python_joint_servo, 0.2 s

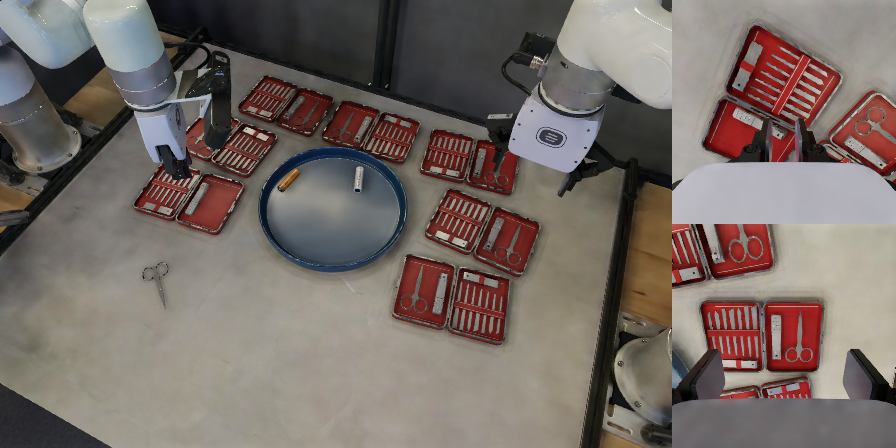R joints -15 -25 -20 25 -13 48 72, 177 -286 128, 1 0 -100, -9 -100 0, 89. L joints -21 -19 30 16 16 31 -37, 30 250 62, 0 0 -100, 84 54 0, 22. Camera -358 -215 703, 50 23 -83, 40 -91 -1
right.servo_j([-0.264, -0.444, -0.342, 0.429, -0.230, 0.841, 1.262])
right.gripper.move(0.089)
left.servo_j([-0.370, -0.330, 0.520, 0.286, 0.276, 0.549, -0.637])
left.gripper.move(0.022)

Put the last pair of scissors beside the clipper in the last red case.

left.servo_j([-0.543, -0.247, 0.488, 0.351, 0.210, 0.540, -0.420])
